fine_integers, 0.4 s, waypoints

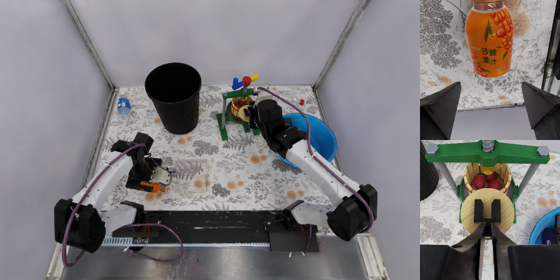R 355 -147 267, 90 17 -39, 19 -98 1, 10. L 157 294 101, -1 -5 -100, -98 19 0, 80. Camera -177 8 961, 51 1 -86, 1 -100 -1
35518,-14668,26689,-25328,-2589,-16716,990,15661,29419,10064,19778,-23947,473,7981

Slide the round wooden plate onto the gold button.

36305,-14503,25585,-25289,-2592,-16773,0,15653,29419,10059,19778,-23944,471,8028
